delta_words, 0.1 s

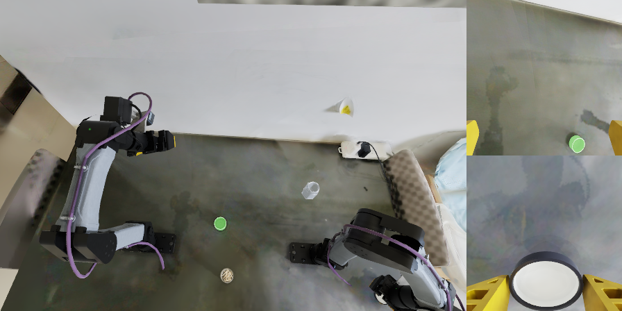R 493 888 -36, 3 100 -2, 66 -3 -75, 48. L -243 658 394, 33 86 38, 94 -35 -2, 93. Camera 930, 0 88 48, 100 0 0

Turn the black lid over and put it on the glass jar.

R right 8 up 24 away 32 tipaway 4 ccw 5 tipright 1 close 10 L right 43 up 1 near 5 tipaway 2 tipright 11
